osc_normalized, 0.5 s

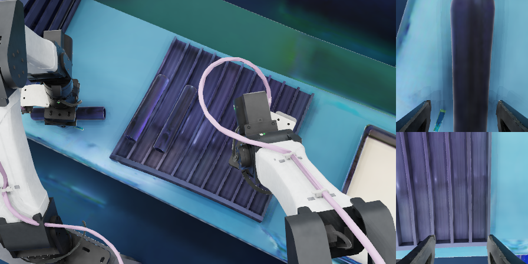R 316 -45 157, 25 -4 -97, -3 -100 3, 45. L 265 427 31, -12 18 -98, 90 44 -3, 56. Camera 65 -25 959, 30 14 -94, 43 -90 0

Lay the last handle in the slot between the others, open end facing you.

[-0.035, -0.197, 0.071, 0.005, -0.026, 0.003, -0.03, -0.001, 0.001, -0.033, 0.000, 0.000, 0.000, -0.26]
